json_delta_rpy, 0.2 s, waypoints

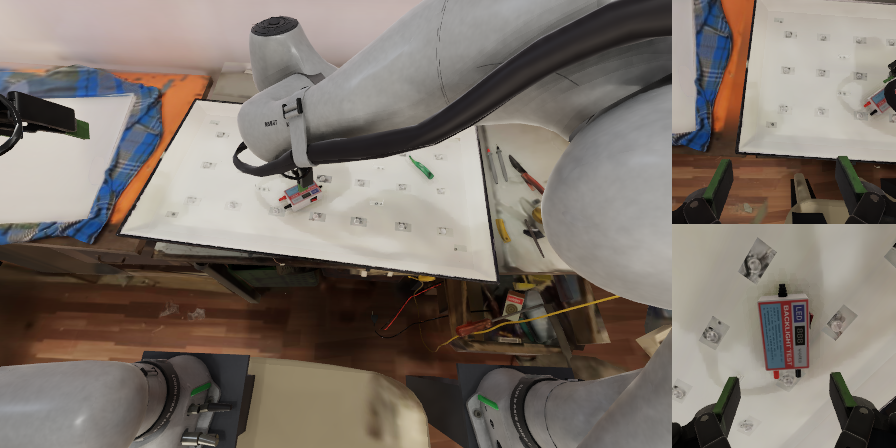R 475 128 129, -5 6 -100, -83 -56 1, 80. L 347 413 411, 49 2 -87, 2 -100 -2, 91. Camera 69 -1 706, 44 4 -90, 4 -100 -2

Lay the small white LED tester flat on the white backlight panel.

{"right": {"position": {"x": -2.3, "y": -3.0, "z": -2.1}, "rotation": {"roll": 0.1, "pitch": 0.1, "yaw": 0.4}}}
